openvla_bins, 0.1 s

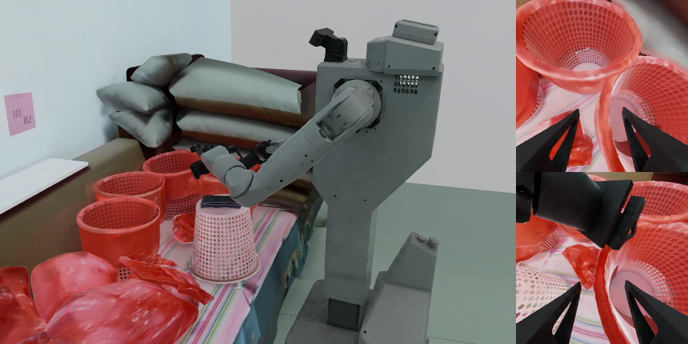R -131 16 2106, -80 53 29, 12 -34 93, 67. L -258 4 2159, -29 37 88, 82 -39 43, 67. Camera 1016, 0 -94 -34

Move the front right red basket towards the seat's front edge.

127 128 129 128 129 128 184 127 130 128 126 128 128 183
